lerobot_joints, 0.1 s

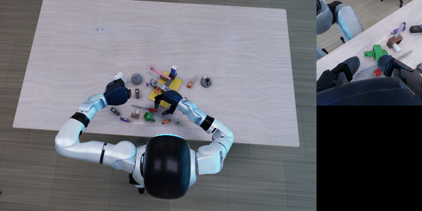R joints -42 -37 51 -12 -5 18 11, 218 24 99, -53 52 -67, 67 74 4, 29, tips -18 71 128, -16 107 126, -51 51 53. L joints -70 103 -85 -15 67 -5 43, 295 213 187, 71 17 -68, 4 -98 -20, 27, tips 3 65 126, 3 99 132, 43 43 56. Camera 31 27 996, 23 1 -97, 3 -100 0
{"right_j1.pos": -41.6, "right_j2.pos": -37.5, "right_j3.pos": 51.1, "right_j4.pos": -12.3, "right_j5.pos": -4.6, "right_j6.pos": 18.2, "right_j7.pos": 10.6, "right_grip.pos": 30, "right_thumb_x.pos": -17.5, "right_thumb_y.pos": 71.1, "right_thumb_z.pos": 127.5, "right_index_x.pos": -16.3, "right_index_y.pos": 107.5, "right_index_z.pos": 125.6, "right_middle_x.pos": -51.3, "right_middle_y.pos": 50.9, "right_middle_z.pos": 53.4, "left_j1.pos": -70.5, "left_j2.pos": 102.6, "left_j3.pos": -84.7, "left_j4.pos": -14.8, "left_j5.pos": 67.2, "left_j6.pos": -4.7, "left_j7.pos": 43.1, "left_grip.pos": 29, "left_thumb_x.pos": 2.6, "left_thumb_y.pos": 65.1, "left_thumb_z.pos": 126.3, "left_index_x.pos": 3.4, "left_index_y.pos": 99.3, "left_index_z.pos": 131.8, "left_middle_x.pos": 42.7, "left_middle_y.pos": 42.5, "left_middle_z.pos": 56.4}

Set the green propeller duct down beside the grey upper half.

{"right_j1.pos": -46.0, "right_j2.pos": -31.1, "right_j3.pos": 55.7, "right_j4.pos": -2.6, "right_j5.pos": -7.1, "right_j6.pos": 14.1, "right_j7.pos": 12.1, "right_grip.pos": 37, "right_thumb_x.pos": -17.4, "right_thumb_y.pos": 71.5, "right_thumb_z.pos": 127.4, "right_index_x.pos": -16.1, "right_index_y.pos": 106.7, "right_index_z.pos": 125.4, "right_middle_x.pos": -51.3, "right_middle_y.pos": 50.9, "right_middle_z.pos": 53.4, "left_j1.pos": -70.5, "left_j2.pos": 102.6, "left_j3.pos": -84.7, "left_j4.pos": -14.8, "left_j5.pos": 67.2, "left_j6.pos": -4.7, "left_j7.pos": 43.1, "left_grip.pos": 34, "left_thumb_x.pos": 2.5, "left_thumb_y.pos": 65.6, "left_thumb_z.pos": 126.2, "left_index_x.pos": 3.4, "left_index_y.pos": 99.2, "left_index_z.pos": 131.7, "left_middle_x.pos": 42.7, "left_middle_y.pos": 42.5, "left_middle_z.pos": 56.3}
